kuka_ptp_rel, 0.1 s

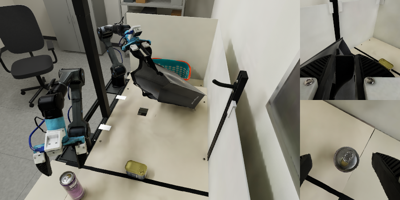R joints -73 52 -54 6 64 -14, 93 -505 209, 23 -49 -84, -87 -48 4, 91. L joints -39 58 -66 -13 28 14, 266 46 391, 69 -69 -24, -71 -71 0, 25. Camera 464 -750 825, -16 73 -67, 98 22 0

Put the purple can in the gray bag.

R: PTP_REL {A1 -0.94, A2 1.63, A3 0.74, A4 0.63, A5 -0.24, A6 -1.24}
R: GRIP(92.2)
L: GRIP(0.0)
